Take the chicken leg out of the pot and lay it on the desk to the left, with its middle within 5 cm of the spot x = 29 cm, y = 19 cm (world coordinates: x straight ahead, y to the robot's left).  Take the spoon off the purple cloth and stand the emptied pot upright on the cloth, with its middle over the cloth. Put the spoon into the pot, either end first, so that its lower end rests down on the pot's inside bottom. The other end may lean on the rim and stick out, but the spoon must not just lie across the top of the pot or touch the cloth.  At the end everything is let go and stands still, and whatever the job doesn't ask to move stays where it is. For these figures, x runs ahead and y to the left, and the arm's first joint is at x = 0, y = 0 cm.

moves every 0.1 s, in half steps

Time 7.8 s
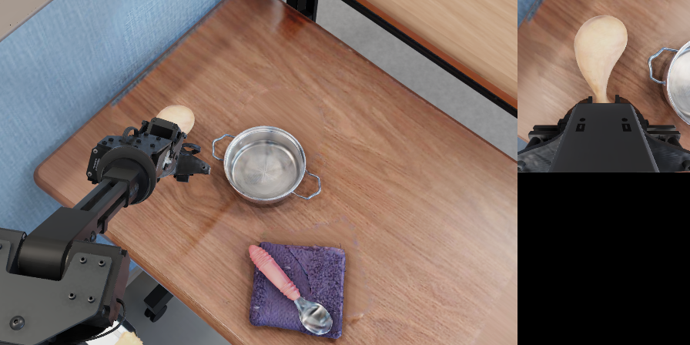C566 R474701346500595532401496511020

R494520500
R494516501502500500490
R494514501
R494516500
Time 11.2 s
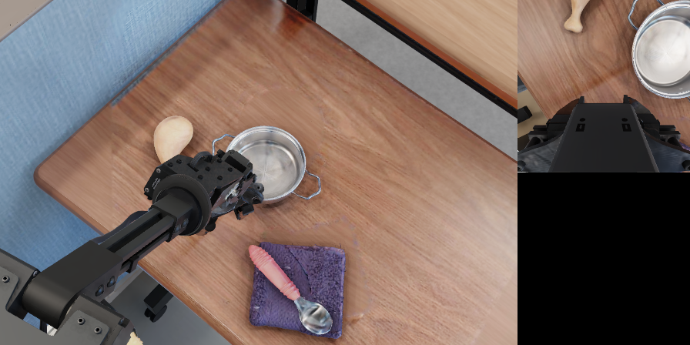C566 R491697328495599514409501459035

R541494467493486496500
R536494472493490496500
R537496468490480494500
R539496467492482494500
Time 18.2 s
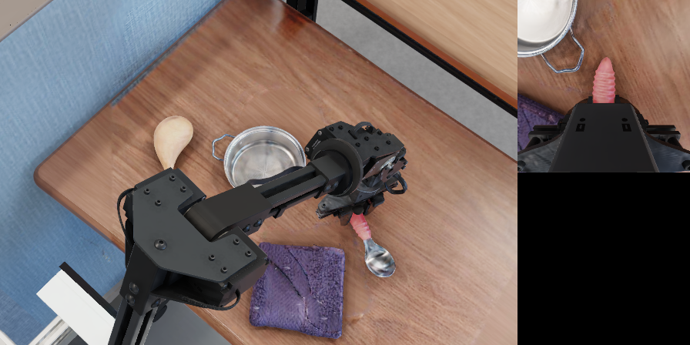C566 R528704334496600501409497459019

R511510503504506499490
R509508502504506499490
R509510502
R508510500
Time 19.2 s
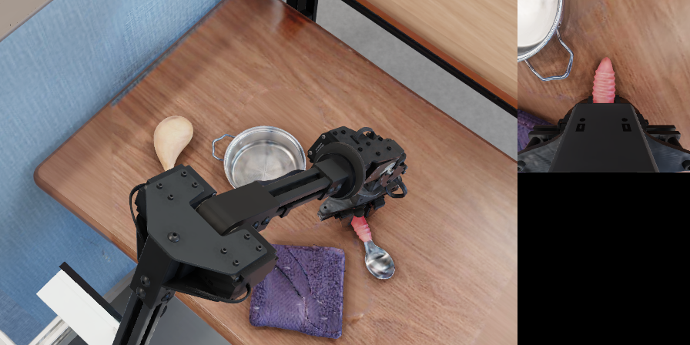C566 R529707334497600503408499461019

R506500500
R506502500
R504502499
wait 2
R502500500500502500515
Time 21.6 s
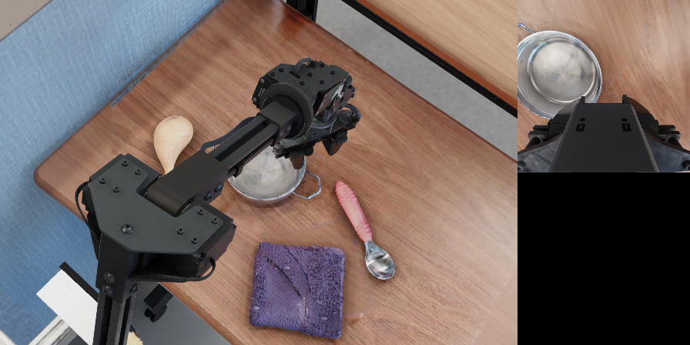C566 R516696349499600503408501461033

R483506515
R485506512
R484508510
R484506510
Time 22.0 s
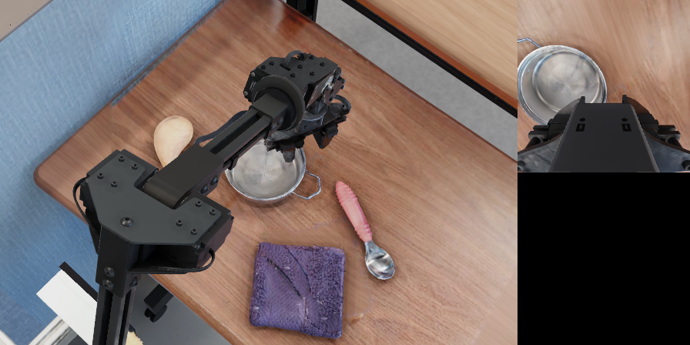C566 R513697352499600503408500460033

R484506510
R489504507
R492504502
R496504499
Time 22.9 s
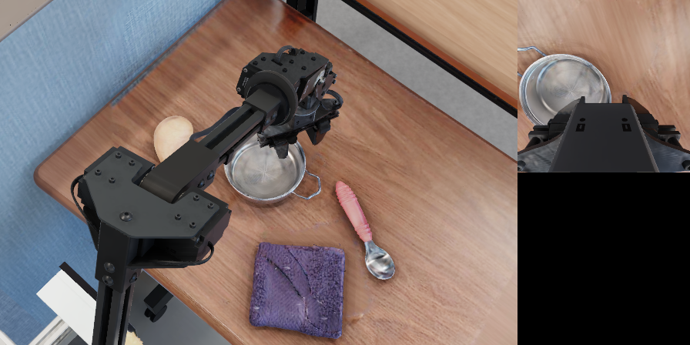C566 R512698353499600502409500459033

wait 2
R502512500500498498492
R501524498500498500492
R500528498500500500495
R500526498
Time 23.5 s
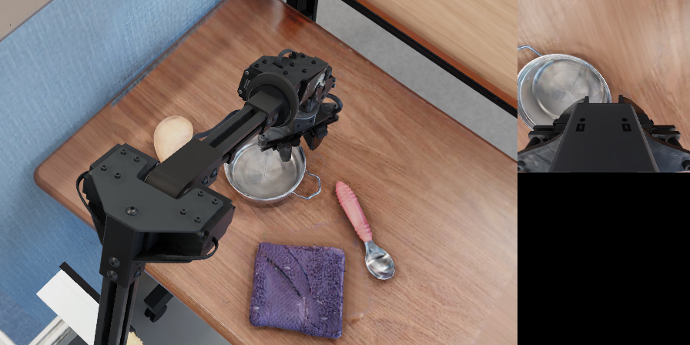C566 R512700353499600500409499459026

R500522498
R499522496
R499520496
R499520496
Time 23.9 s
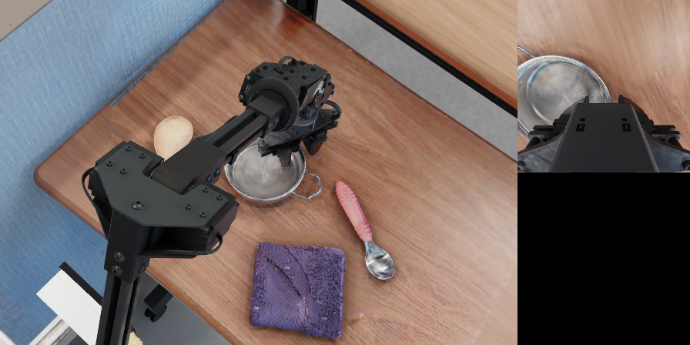C566 R512704353499600500409500459026

R499518496
R500512498
R500508498
R500506498
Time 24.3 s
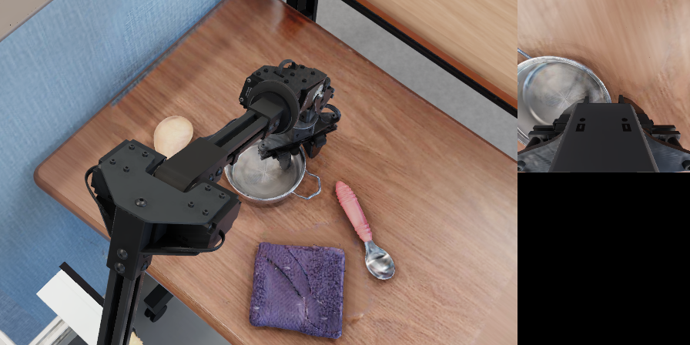C566 R512705353499600500409499459026

R500504498
R500504498
R500504498
hold
hold
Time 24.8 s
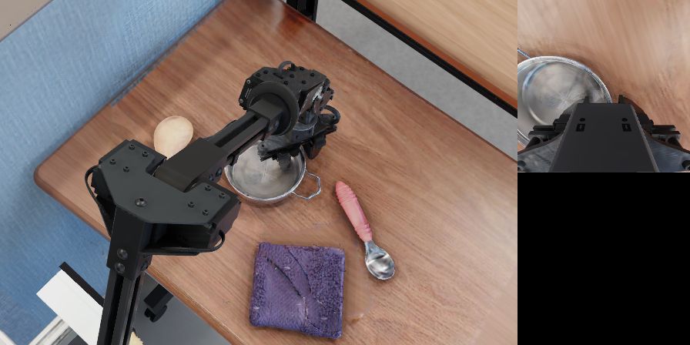C566 R512706352499600500409500459026

hold
hold
R500500500500500500474
R500500500500500500474
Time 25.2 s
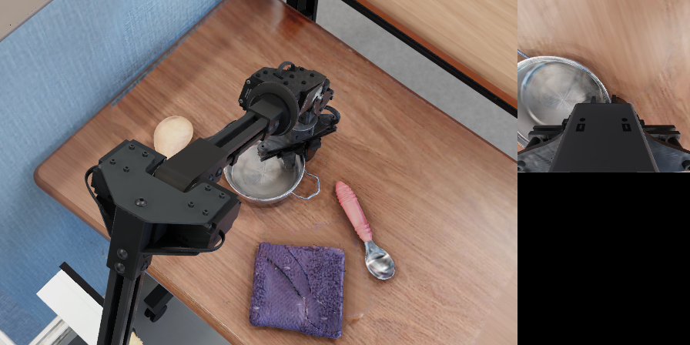C566 R512706352499600501408500460011

R500500500500500500486
R501502498498498500493
R500500500498498500493
R500500500500498500493
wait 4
R501476498
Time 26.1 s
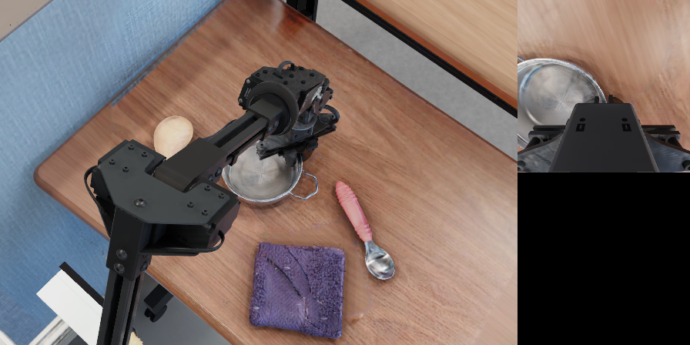C566 R512705353499600501409499460008

R503450495
R510444473500502502493
R516452449
R518460450500506502494
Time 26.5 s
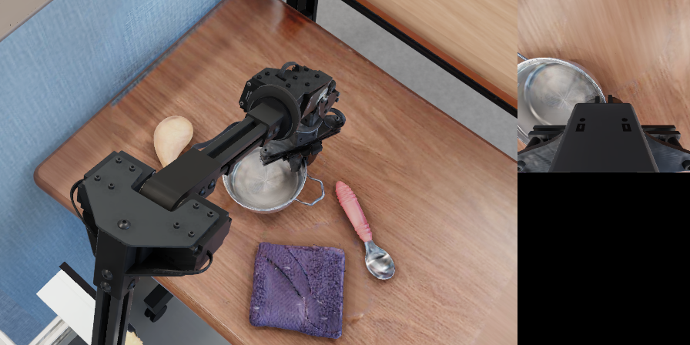C566 R513699347498600499410498456006

R521476443499508504494
R519486435501506506494
R520490431501506504494
R522488433501508504494
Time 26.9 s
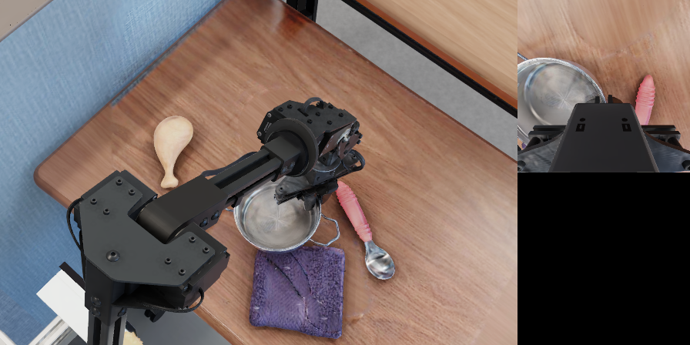C566 R516698334495600496411493455006

R522488431501508504494
R522488433503508503494
R518494442503510503494
R515498453503510503494
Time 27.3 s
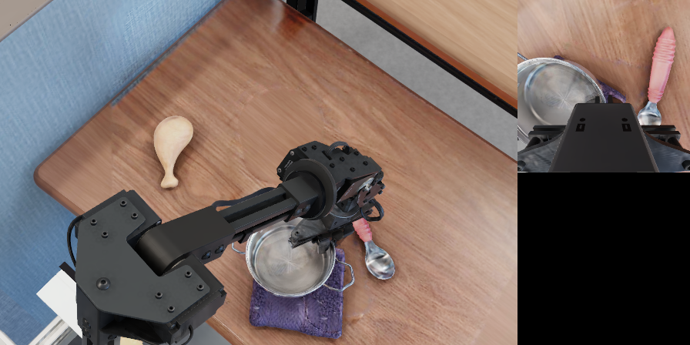C566 R519698321490599494411489456006

R512500464502508501494
R512498472502508500494
R508496482504506499494
R506502490504504499494
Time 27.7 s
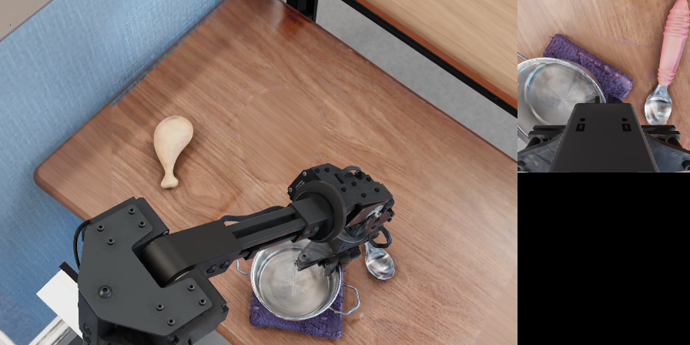C566 R520699316489599494411487457006

R505506497504504499494
R504508499504506499494
R501510498502506500494
R501512498
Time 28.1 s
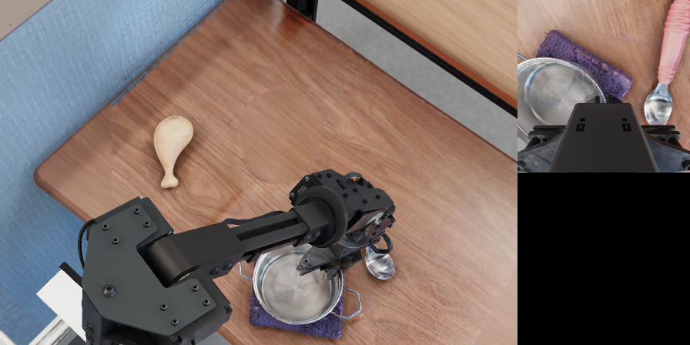C566 R521701316490599494411488457006

R501510498
R502504500
hold
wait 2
R502498501502504500530
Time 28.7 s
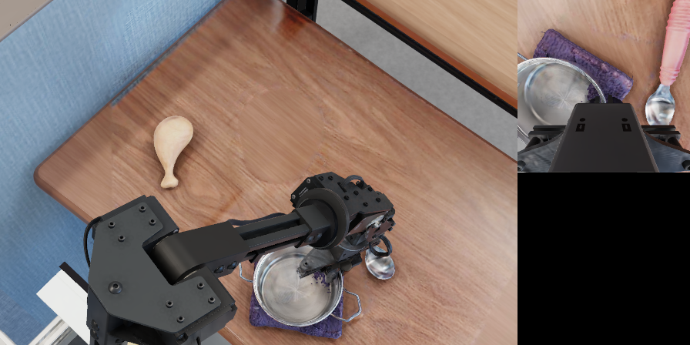C566 R521702315490599494410488457010

R502500500502504500530
R502500500502504500522
R500500500502502500505
hold
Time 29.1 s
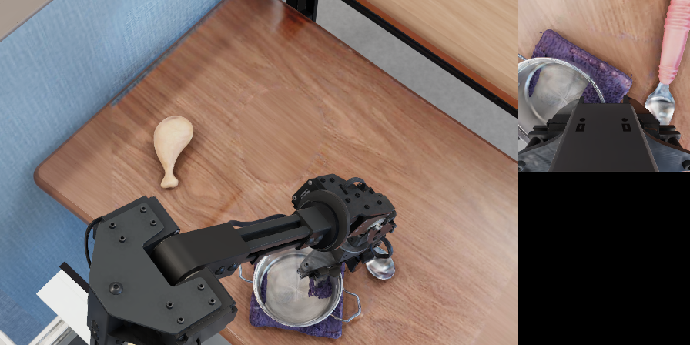C566 R521702315490599495410489458035

hold
hold
R501470506
R504442509
R515444533503502495500
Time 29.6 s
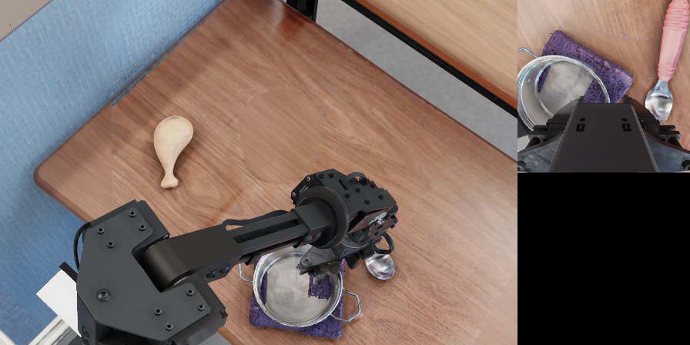C566 R522697316490599496409489459035

R527456559505504488500
R519476551502500493500
R513496552501498496500
R517510551499500496500
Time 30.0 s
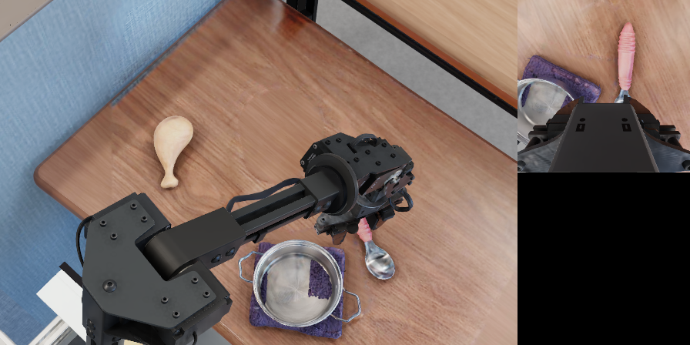C566 R527693326495600500407496462035

R515512550499500496500
R507510537
R507514527500498498500
R505518519499498496500
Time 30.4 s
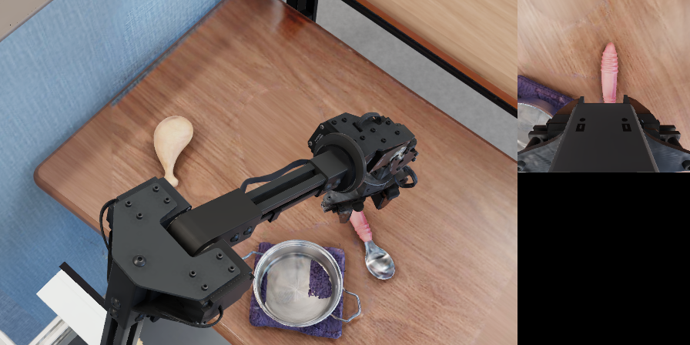C566 R528695332496600500407496464035

R504518516
R504514516500498498500
R504512516501500496500
R503512514
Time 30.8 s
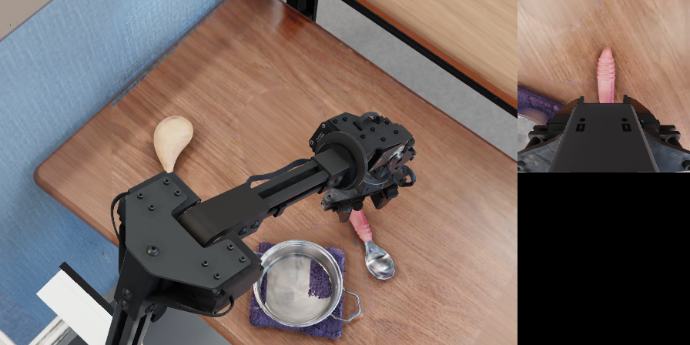C566 R529698333497600500407497465035

R503510514
R503512514
R503506512
R502502510
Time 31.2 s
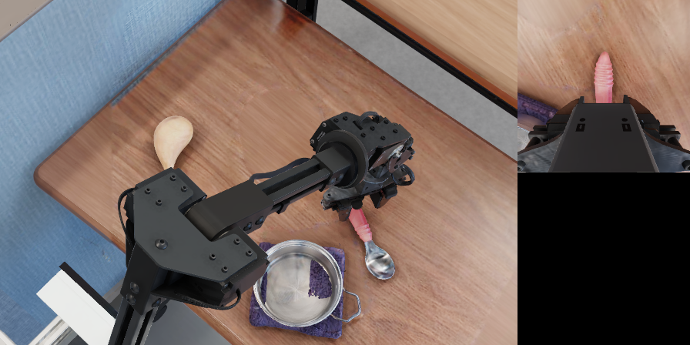C566 R529700334497600499407497465035

R502500508
R501498506
R501498506
R501500506
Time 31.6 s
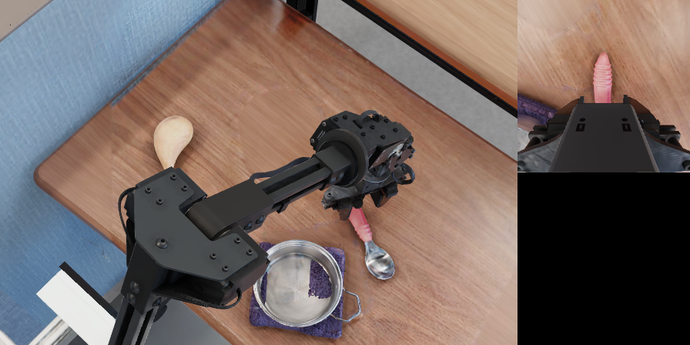C566 R529700335497600499407497464035

R500498506
hold
hold
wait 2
R498514499502498500500
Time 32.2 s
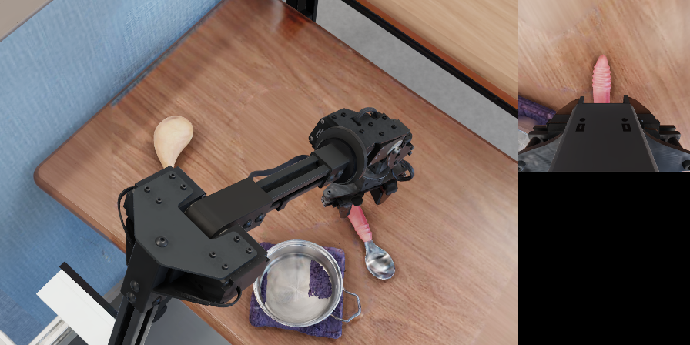C566 R530700336498600500407499464035

R495524497502496500500
R492526494
R488526493497496503500
R488522495497496503500
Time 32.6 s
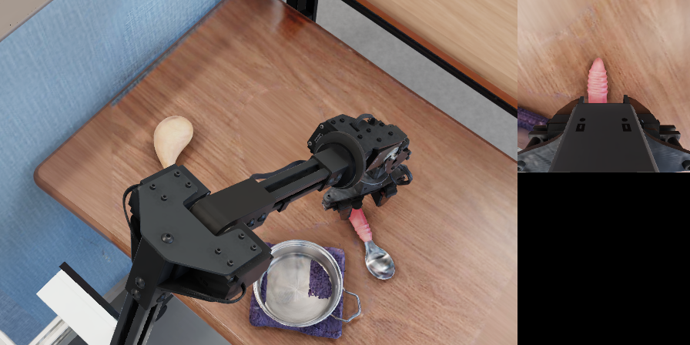C566 R530704336500600501407500463035

R490520494499496502500
R492520494
R490520492499496502500
R492518492499496502500
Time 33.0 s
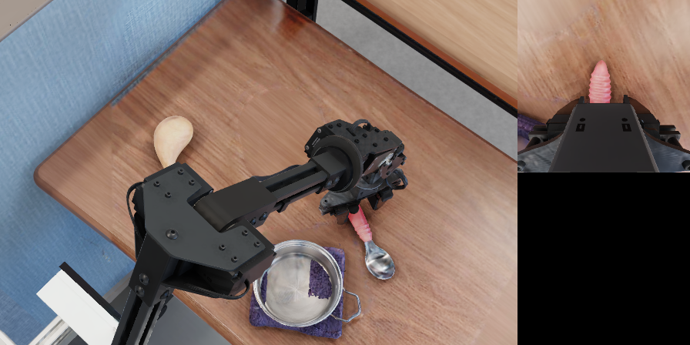C566 R529707336500600501408501461035

R492510494
R493506496
R495504495
R495504495
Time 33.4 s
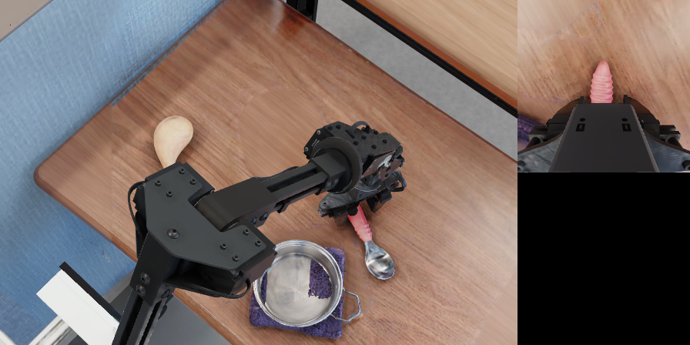C566 R529707335500600501408500461035

R495504495
R496502499
R498502499
hold
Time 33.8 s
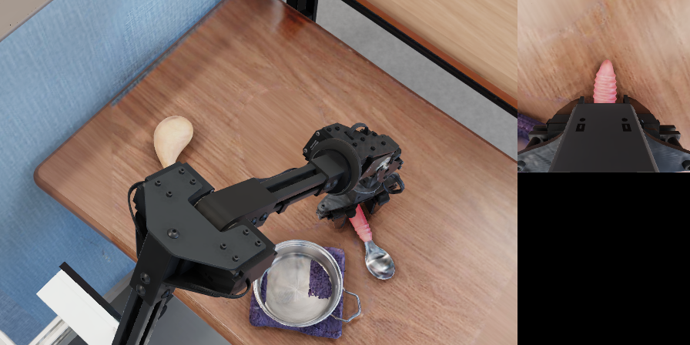C566 R529708335499600501408500460035

hold
hold
hold
R500500500500500500464
R500500500500498500464
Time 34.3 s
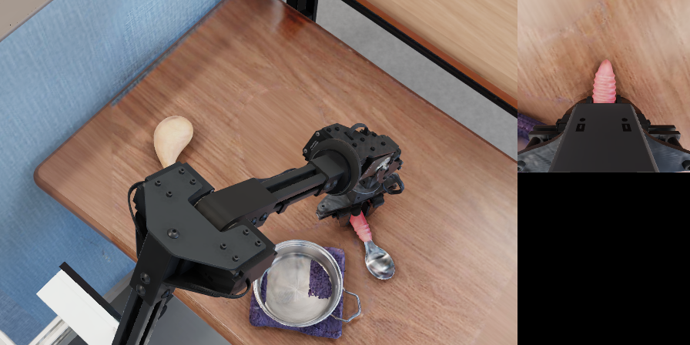C566 R528708335499600501408500460021

R500500500500500500478
R500500500498500500480
R500500500498500500480
R500500500500500500480
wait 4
R500474500
R500450500
R502418500495500495490
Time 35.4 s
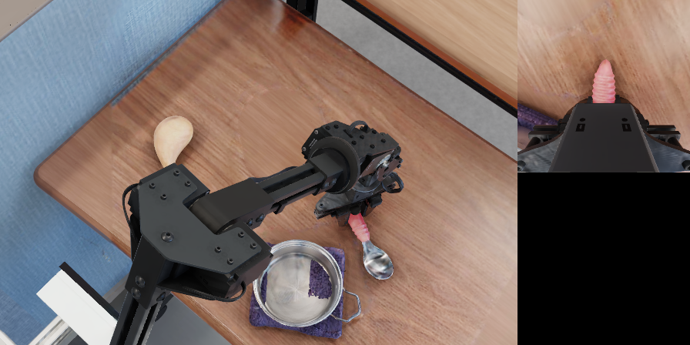C566 R527704334498600498409497460020

R502394501489500490490
R493414479489500488490
R479444458489498490490
R476462453490500492490
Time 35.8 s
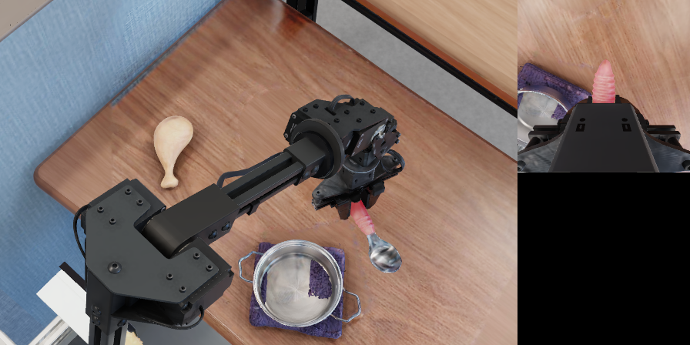C566 R526690329504599490409500458020

R472478445488502493490
R469488436488500493490
R467492436488500495490
R468494438488500493490
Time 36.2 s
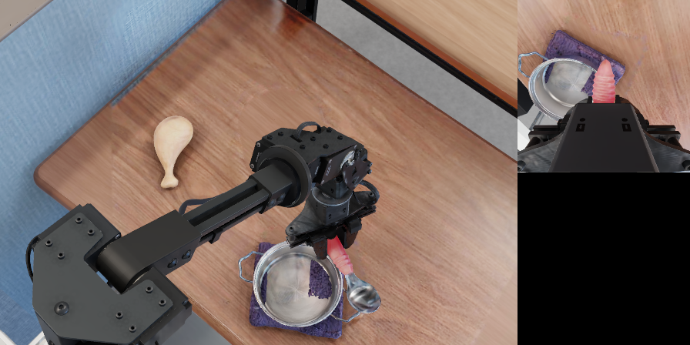C566 R519689317506598479409497459020

R467496434487502491490
R470496439490502492490
R483494467497500495490
R491512488497500495490
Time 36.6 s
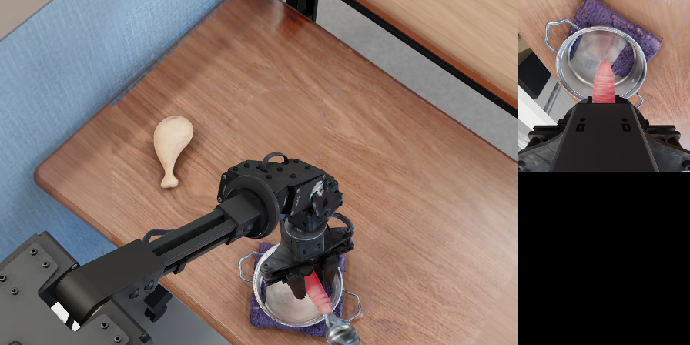C566 R514689307510596472409498460020

R490528494494500493490
R486532495493498496490
R489528497493498498490
R493518498
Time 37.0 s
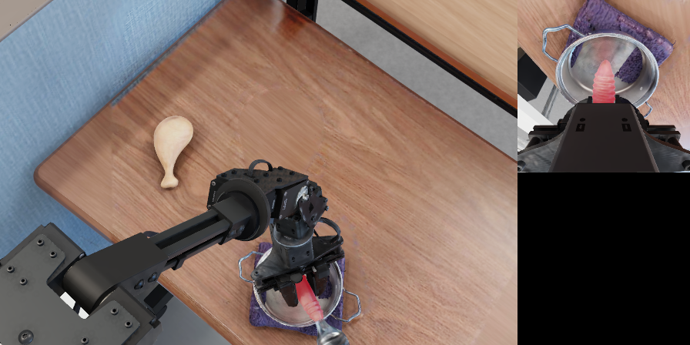C566 R512694306512594469408499460020

R496514499
R497514503
R497516505498500499490
R497516505
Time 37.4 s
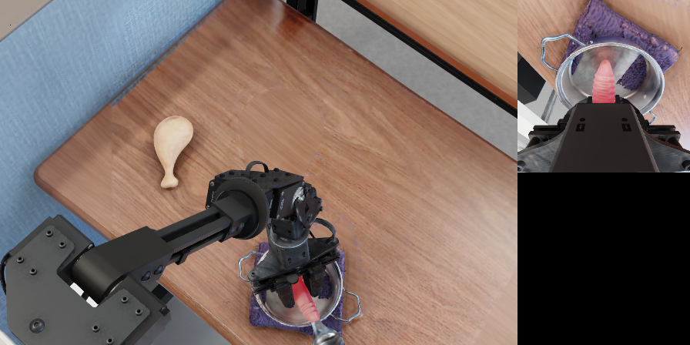C566 R511697307513594468408499460020

R497516505
R499514504
R500508502
hold
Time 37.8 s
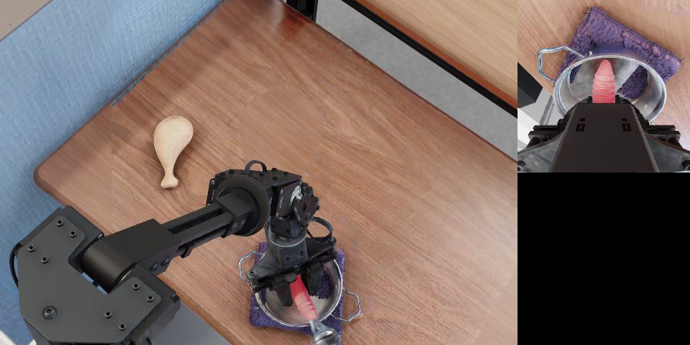C566 R511699308513594467408498460020

hold
hold
R500500500500498498514
R500500498500500498514
R500500500500500500512
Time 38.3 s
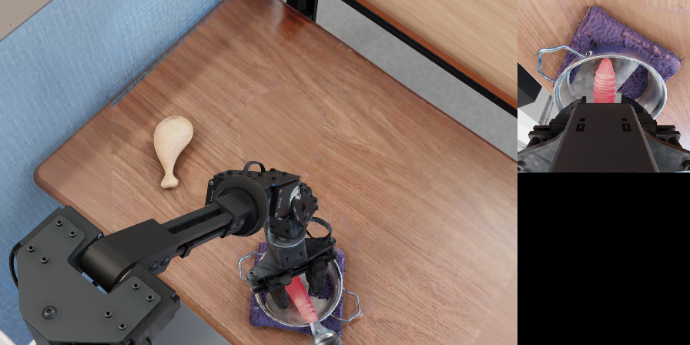C566 R511699308514593467409499460032

hold
hold
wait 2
R496468509
R490436519
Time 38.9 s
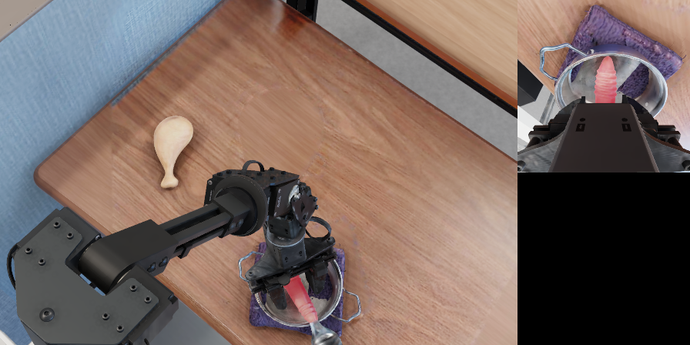C566 R511697308513593466408498460033

R492402518
R499384519
R501424510
R500472508
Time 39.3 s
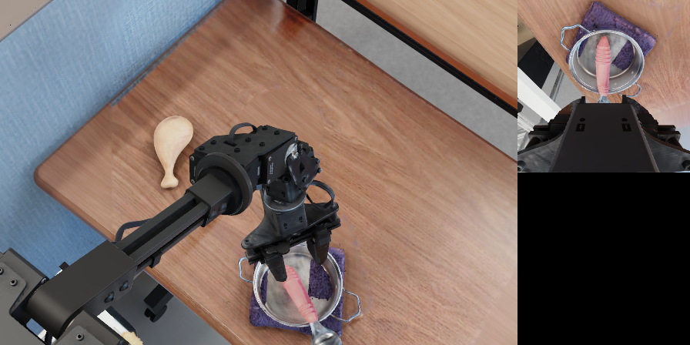C566 R510681310515593467409501460033

R497494503
R497496503
R499496502
R499496502
R499496502
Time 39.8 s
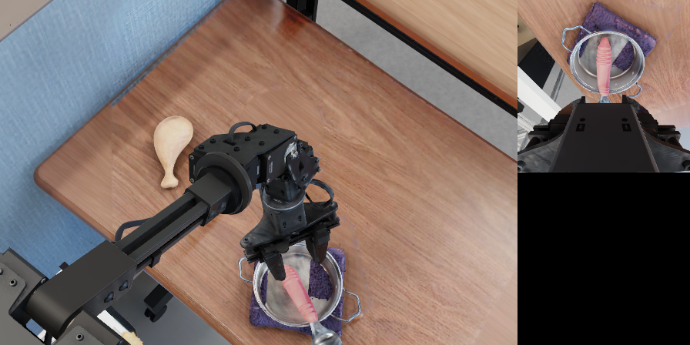C566 R510681310514593467408500460033

hold
hold
hold
hold
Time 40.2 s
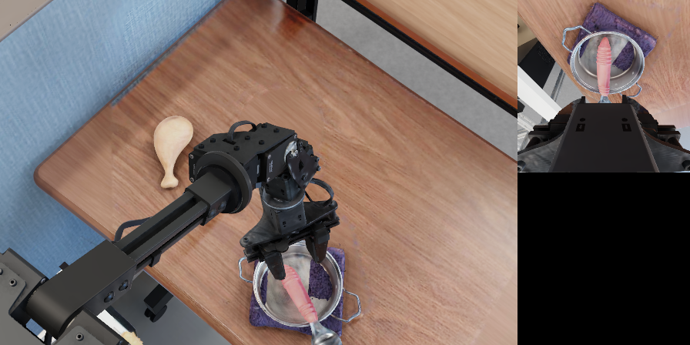C566 R510681311514593467408500460033

hold
hold
hold
hold
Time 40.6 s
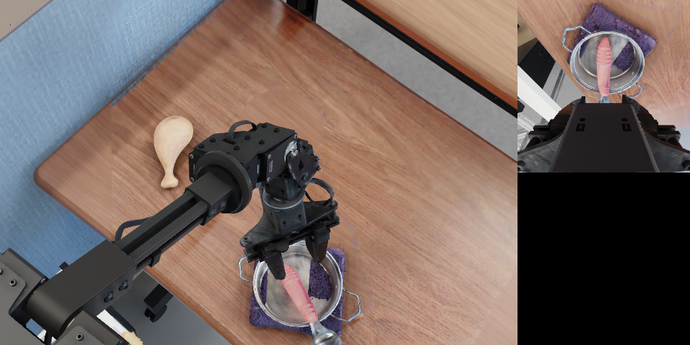C566 R510680311514593467409500460033

hold
hold
hold
hold
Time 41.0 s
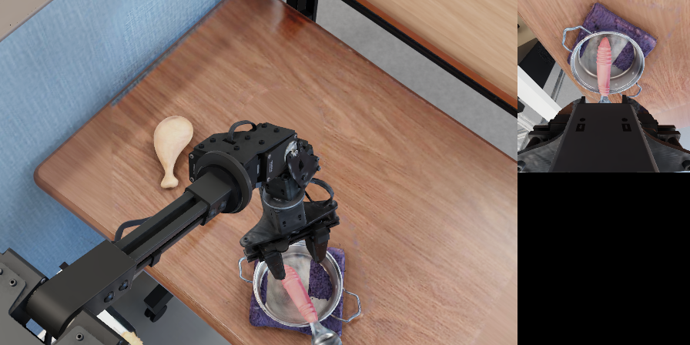C566 R510680311514593467408500460033

done
